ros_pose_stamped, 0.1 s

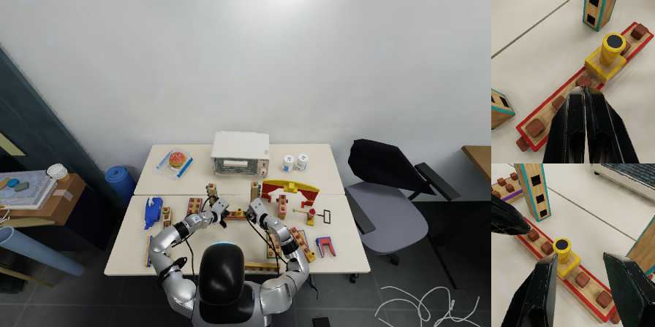R 366 -70 110, 64 62 -45, 69 -73 -1, 34. L 370 20 79, 51 -57 -65, -73 -68 2, 1. Camera -111 -44 1030, 63 -2 -78, -2 -100 1
right_pose: {position: {x: 0.3664, y: -0.0697, z: 0.1103}, orientation: {x: -0.794, y: -0.312, z: -0.483, w: 0.198}}
right_gripper: {position: 0.0340}
left_pose: {position: {x: 0.3699, y: 0.0199, z: 0.0790}, orientation: {x: 0.834, y: -0.360, z: 0.380, w: 0.175}}
left_gripper: {position: 0.0013}

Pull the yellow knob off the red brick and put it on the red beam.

right_pose: {position: {x: 0.3641, y: -0.0543, z: 0.0940}, orientation: {x: -0.784, y: -0.347, z: -0.470, w: 0.210}}
right_gripper: {position: 0.0333}
left_pose: {position: {x: 0.3727, y: 0.0200, z: 0.0828}, orientation: {x: 0.829, y: -0.364, z: 0.388, w: 0.171}}
left_gripper: {position: 0.0009}
